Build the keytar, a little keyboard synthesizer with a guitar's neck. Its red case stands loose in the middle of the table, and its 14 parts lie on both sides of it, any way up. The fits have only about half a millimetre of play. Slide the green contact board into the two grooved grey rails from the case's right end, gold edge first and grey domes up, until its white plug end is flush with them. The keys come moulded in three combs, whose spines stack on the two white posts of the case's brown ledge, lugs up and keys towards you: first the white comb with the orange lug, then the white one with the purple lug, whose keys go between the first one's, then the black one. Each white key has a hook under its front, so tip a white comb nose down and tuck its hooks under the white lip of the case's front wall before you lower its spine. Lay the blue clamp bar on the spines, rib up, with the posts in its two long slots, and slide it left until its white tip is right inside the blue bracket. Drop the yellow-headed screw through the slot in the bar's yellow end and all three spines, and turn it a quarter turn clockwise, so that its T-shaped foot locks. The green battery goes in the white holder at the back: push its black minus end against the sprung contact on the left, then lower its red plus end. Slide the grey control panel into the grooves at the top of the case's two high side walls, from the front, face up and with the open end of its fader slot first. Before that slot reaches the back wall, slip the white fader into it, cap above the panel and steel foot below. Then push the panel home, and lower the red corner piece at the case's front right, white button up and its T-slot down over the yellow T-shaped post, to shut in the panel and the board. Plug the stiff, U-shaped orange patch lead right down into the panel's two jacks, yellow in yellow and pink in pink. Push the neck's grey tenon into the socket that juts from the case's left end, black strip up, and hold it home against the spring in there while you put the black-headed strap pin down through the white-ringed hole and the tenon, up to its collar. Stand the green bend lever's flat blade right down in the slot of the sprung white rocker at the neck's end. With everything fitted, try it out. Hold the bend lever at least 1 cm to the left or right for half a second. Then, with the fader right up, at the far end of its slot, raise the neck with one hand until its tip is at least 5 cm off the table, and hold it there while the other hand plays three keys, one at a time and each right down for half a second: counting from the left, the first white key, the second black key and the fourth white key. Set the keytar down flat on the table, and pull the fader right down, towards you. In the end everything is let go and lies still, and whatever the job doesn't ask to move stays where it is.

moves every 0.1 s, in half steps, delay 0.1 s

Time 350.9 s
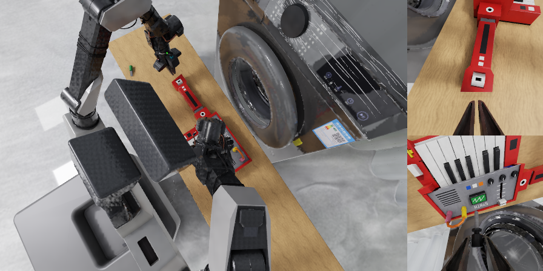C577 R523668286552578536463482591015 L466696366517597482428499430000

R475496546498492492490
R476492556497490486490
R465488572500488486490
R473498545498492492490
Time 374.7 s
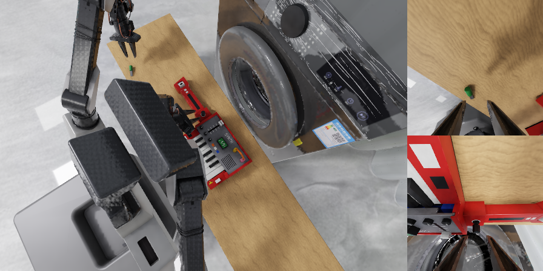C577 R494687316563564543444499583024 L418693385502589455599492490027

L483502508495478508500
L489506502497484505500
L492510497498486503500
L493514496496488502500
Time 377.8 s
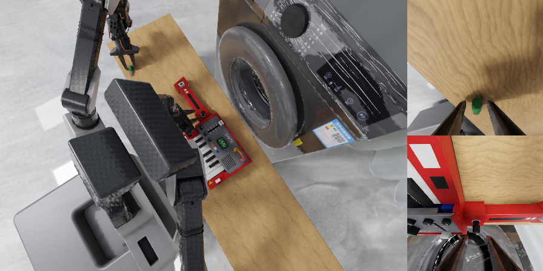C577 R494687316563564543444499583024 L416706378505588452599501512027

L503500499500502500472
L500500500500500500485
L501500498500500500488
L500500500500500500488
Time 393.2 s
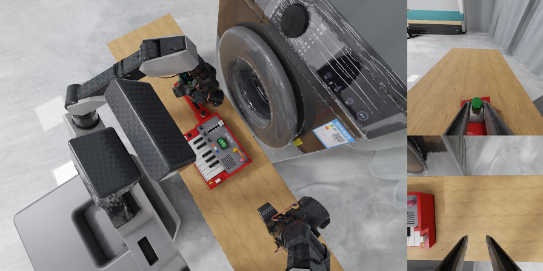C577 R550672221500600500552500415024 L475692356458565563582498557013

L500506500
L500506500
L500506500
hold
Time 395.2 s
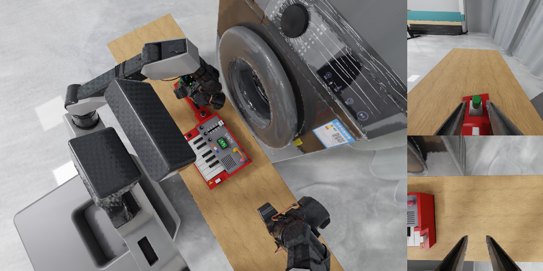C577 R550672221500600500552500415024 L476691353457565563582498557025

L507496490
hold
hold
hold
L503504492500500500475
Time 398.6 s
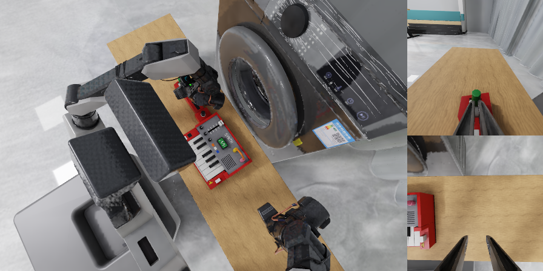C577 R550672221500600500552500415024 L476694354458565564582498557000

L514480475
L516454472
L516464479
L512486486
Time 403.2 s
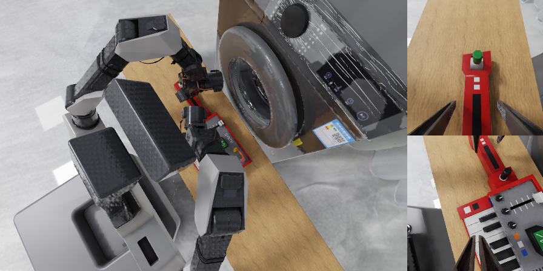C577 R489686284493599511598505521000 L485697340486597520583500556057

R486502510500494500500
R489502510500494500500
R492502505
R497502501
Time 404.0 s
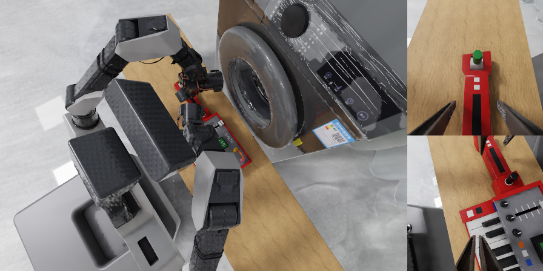C577 R487686286492599511597505525000 L485697340486597520583500556057

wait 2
L498512503
L498520506
L496524507503500499500
L494518501
L494514498
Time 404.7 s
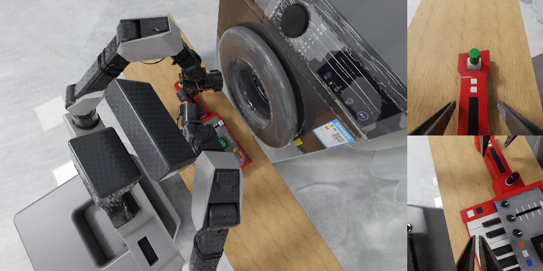C577 R487686286492599511597505525000 L485700342488597522583498556057

L497514501
L496518502
L496518502
L494516501
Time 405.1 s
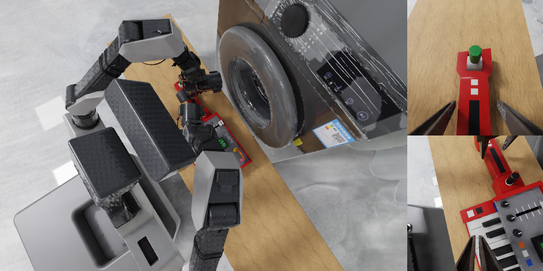C577 R487686286492599511597505525000 L485702342488597522583498556057

L496514499
L496510499
L498506499
L498504499
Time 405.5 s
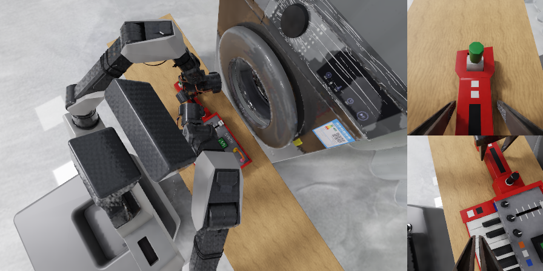C577 R487686286492599511597505525000 L485703342488597522583498556057

hold
hold
L498502499499500502471
L498502499499500502471
L500502500500500500482
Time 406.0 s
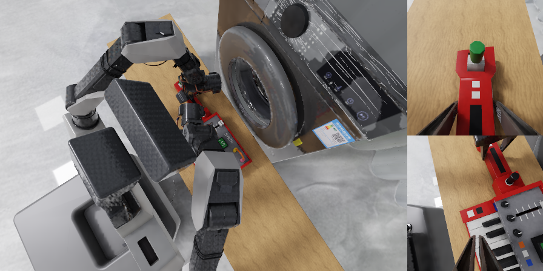C577 R487686286492599511597505525000 L484704342487597522583498556045

L500502500500500500486
L500502500500500500486
L500500500500500500486
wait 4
L501492498502500501490
L501482498505500503490
L503472499507500504490
L503468499507500504490
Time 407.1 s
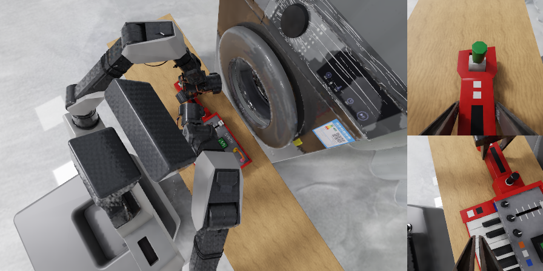C577 R487686286492599511597505525000 L484703342485596523582499557043

L503462499507500504490
L504458498508500503490
L504456498508502503490
L506456499508502503490
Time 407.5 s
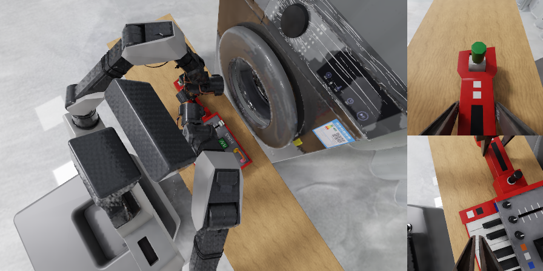C577 R487686286492599511597505525000 L484700342482595527582500557043

L507456497508502503490
L507456497508502503490
L506466499
L506476499
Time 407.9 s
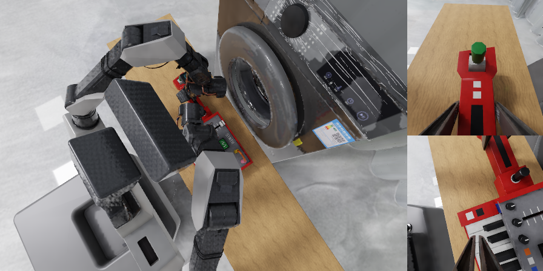C577 R487686286492599511597505525000 L484695341478593531582500557043

L504480501
L504480501
L504480501
L504482501
L504484501
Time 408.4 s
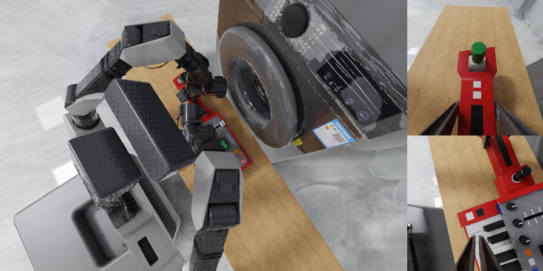C577 R487686286492599511597505525000 L484694341479593531582500557043

L504490501
L502494501
L502496501
hold
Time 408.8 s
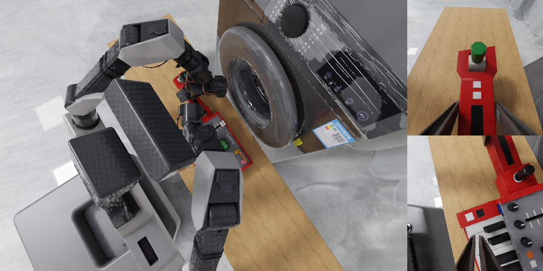C577 R487686286492599511597505525000 L484692341479593531583500556043

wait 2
R498508499
R497516498499502497500
R497520498
R497514498
R498512499
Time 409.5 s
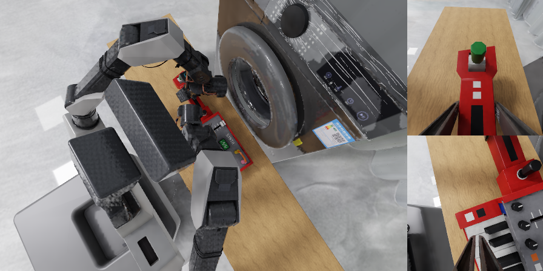C577 R487689285493599510597504525000 L485692341479593531583500556043

R497514501
R498518499498502499500
R498518499
R498510499
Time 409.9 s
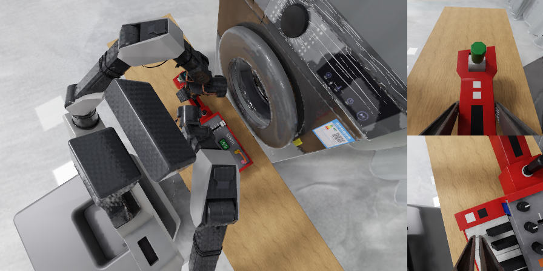C577 R486691285494599510597504525000 L485692341479593531583500556043

R500504500
hold
hold
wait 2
R502506501
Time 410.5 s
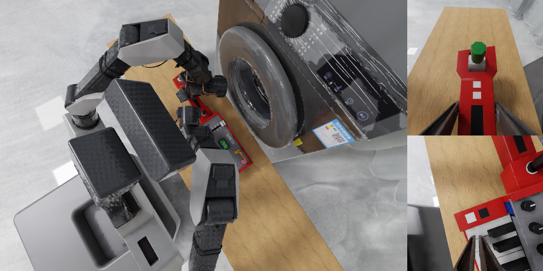C577 R486692285494599509597504525000 L485692341479593531583500556043

R501512503
R502514501
R502516501
R500514500
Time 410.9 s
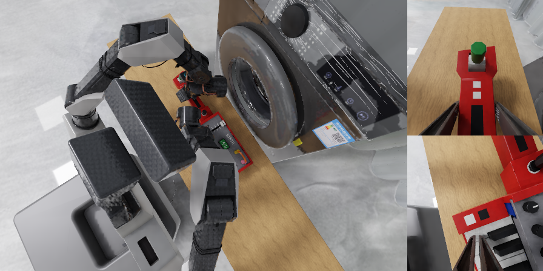C577 R486693286494599510597503524000 L485692341479593531583500556043

R500514500
R500514500
R502514501
R501516498
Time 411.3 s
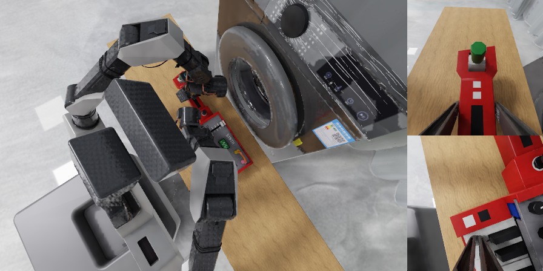C577 R486695286494599510597503524000 L485692341479593531583500556043

R501516498
R501514498
R501512498
R501510498
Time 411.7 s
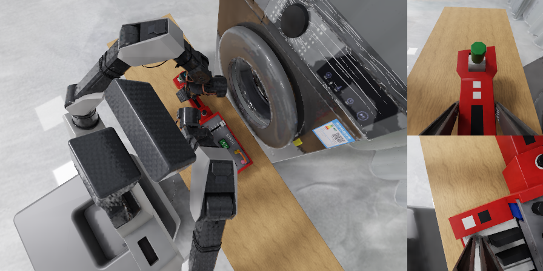C577 R486696286494599510597503524000 L485692341479593531583499556043

R501510498
R501512498
R501510498
R501510498
R501510498
R501510498
R501510498
R501510498
R501510498
R501510498
R501510498
R501510498
R501510498
R501510498
R502496497
R503484495
R503472495
R503460495
R513462494
R521468497
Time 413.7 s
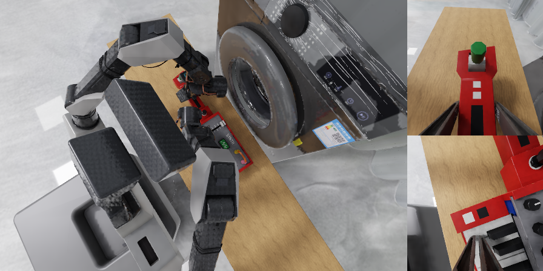C577 R487693285494599508597504524000 L485692341479593531583499556043

R533478497
R538488494
R532494492
R518492498
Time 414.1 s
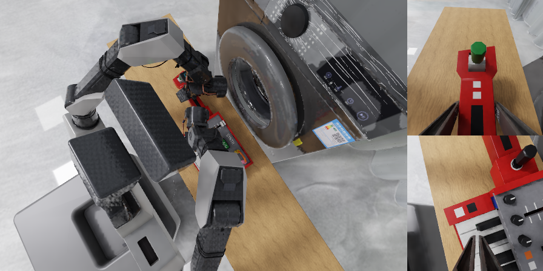C577 R492691284494599509597503524000 L485692341479593531583499556043

R514490500
R514492500
R517492499
R516492498
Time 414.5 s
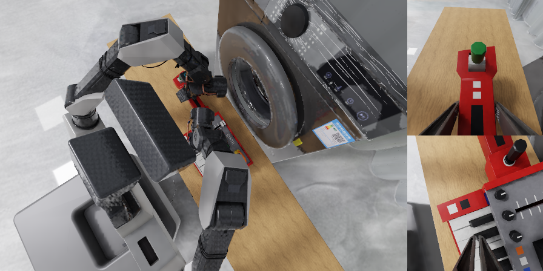C577 R496691283494599509597503524000 L485692341479593531583499556043

R516492498
R516492498
R512492500
R504490501
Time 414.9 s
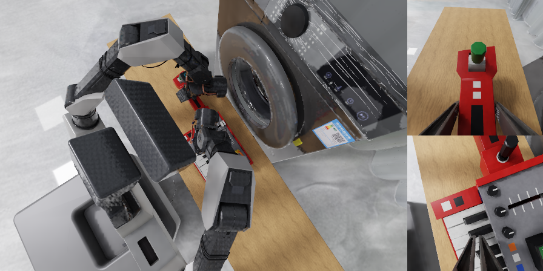C577 R498692283494599508597503524000 L485692341479593531583499556043

R501490503
R499490502
R499490502
R499490502
R499492502
R499496502
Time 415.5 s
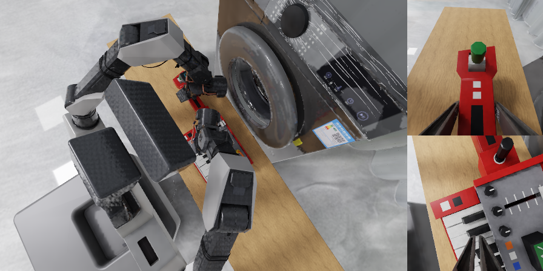C577 R499691283494599509597503524000 L485692341479593531583499556043

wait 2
R497506501
R497512501
R497514501
R498516499
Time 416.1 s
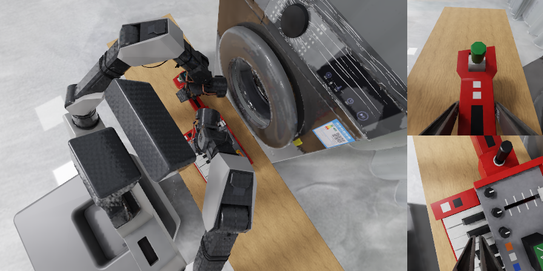C577 R498691283494599510597503524000 L485692341479593531583499556043

R498516499
R501518498
R501518498
R501518498
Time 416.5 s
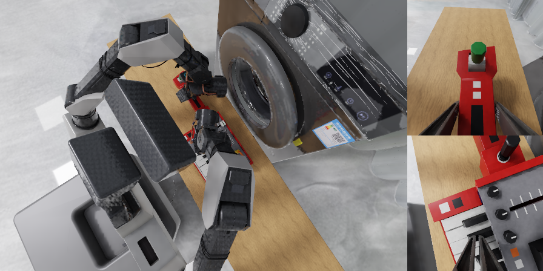C577 R498693284494599510597503524000 L485692341479593531583499556043

R503514499
R504514498
R504512498
R504512498
R504512498
R504512498
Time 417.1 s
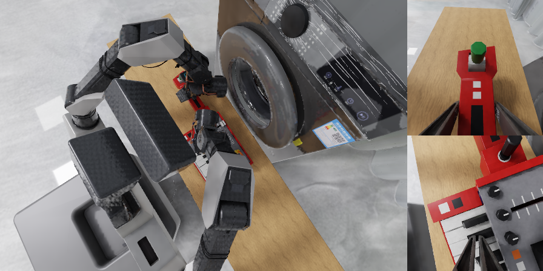C577 R498694284494599510597504524000 L485692341479593531583499556043

R502510497
R504510498
R502508497
R502508497
R502508497
R502508497
R502508497
R502510497
R502508497
R502508497
R502508497
R502496497
R503484495
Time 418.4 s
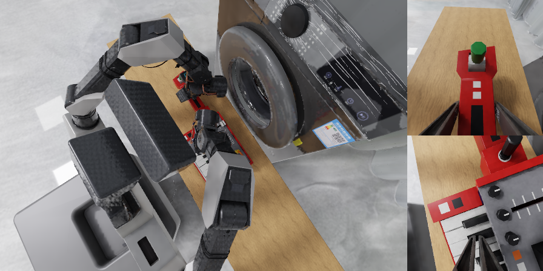C577 R498694284494599510597504524000 L485692341479593531583500556043

R501476484
R499472473
R491478463
R489480469
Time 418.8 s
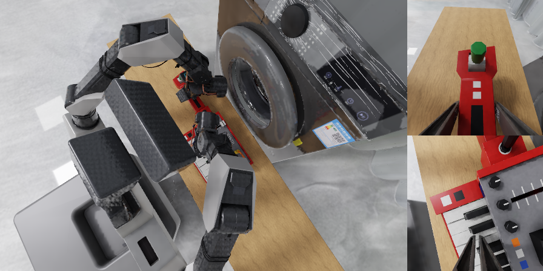C577 R498692279494599508597504524000 L485692341479593531583499556043

R490486472
R493488478
R496488488
R494492494
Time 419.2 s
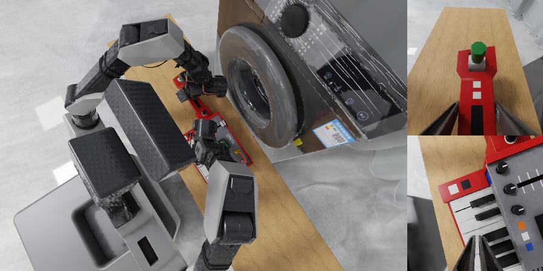C577 R496692274494599508597504524000 L485692341480593531583499556043

R494496494
R494500491
R494500491
R494500491
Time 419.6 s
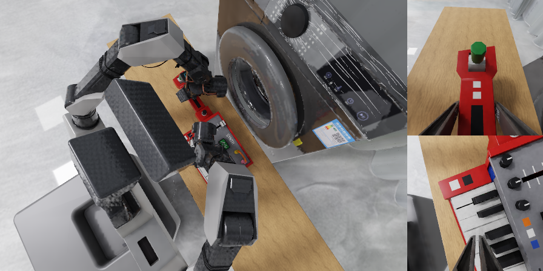C577 R496694273494599509597504524000 L485692341480593531583499556043

R494498494
R497494498
R499490502
R499490502
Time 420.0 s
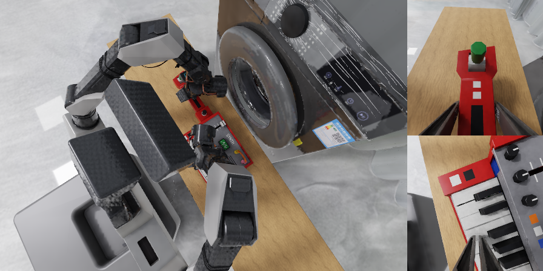C577 R495695271494599508597504524000 L485692341480593531583499556043

R499490502
R499490502
R498490503
R499494502
